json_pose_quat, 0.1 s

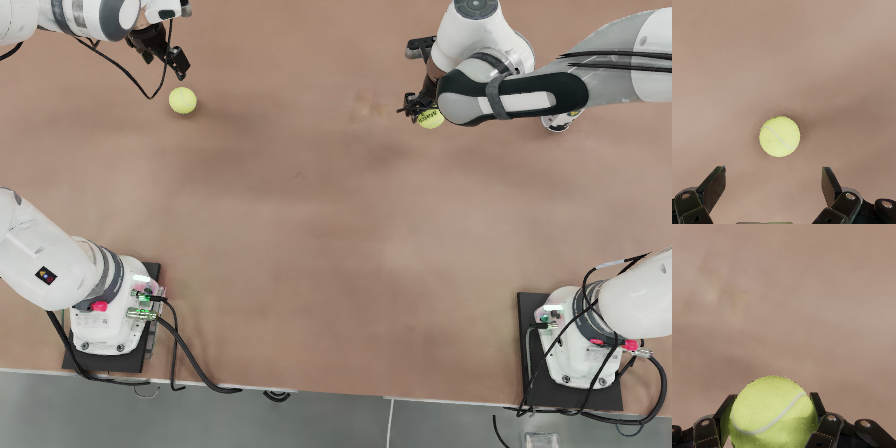R 427 -168 137, 2 0 -100, 30 -96 0, 66. L 490 456 157, 0 1 -100, -41 -91 -1, 85. Camera -160 24 1071, 31 1 -95, 7 -100 1
{"right": {"position": [0.427, -0.168, 0.137], "rotation": [0.001, 0.989, 0.149, 0.009], "gripper": 0.066}, "left": {"position": [0.490, 0.456, 0.157], "rotation": [0.006, -0.978, 0.208, 0.002], "gripper": 0.085}}

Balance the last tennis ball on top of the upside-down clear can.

{"right": {"position": [0.422, -0.204, 0.160], "rotation": [-0.001, 0.995, 0.102, 0.000], "gripper": 0.026}}
